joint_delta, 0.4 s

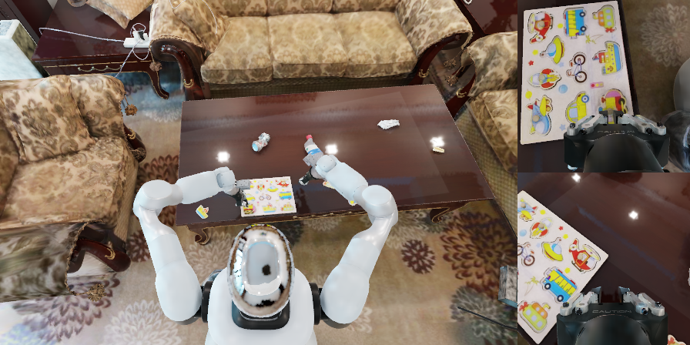R joints 24 58 -88 55 77 -31 -25, 647 -202 558, 26 25 -93, 71 -71 0, 29. L joints -26 -62 91 -73 -49 23 37, 511 77 542, 1 -30 -95, -100 -1 0, 11. Camera -92 -2 1929, 50 2 -87, 2 -100 -1

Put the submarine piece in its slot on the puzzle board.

R496425509492546466527501 L506496500501499500495489
